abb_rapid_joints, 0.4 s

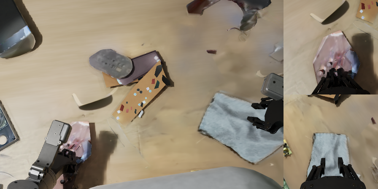R joints 80 99 -123 -121 41 14 24, 257 -272 137, 29 49 -82, 86 -52 0, 29. L joints 44 21 1 -129 1 52 -17, 234 208 45, 45 -21 -87, -44 -90 -2, 9. Camera 122 25 920, 27 -4 -96, -14 -99 0
T_ROB_R: MoveAbsJ [79.6,99.0,-123.1,-121.3,40.7,13.6,23.6], vmax, fine, tool0;
T_ROB_R: g_MoveTo 28.8;
T_ROB_L: MoveAbsJ [43.9,21.3,1.3,-128.8,1.1,52.1,-17.2], vmax, fine, tool0;
T_ROB_L: g_MoveTo 9.0;

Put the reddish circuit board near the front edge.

T_ROB_R: g_MoveTo 29.2;
T_ROB_L: MoveAbsJ [48.0,18.8,-2.5,-128.3,-0.3,49.8,-16.4], vmax, fine, tool0;
T_ROB_L: g_MoveTo 0.0;
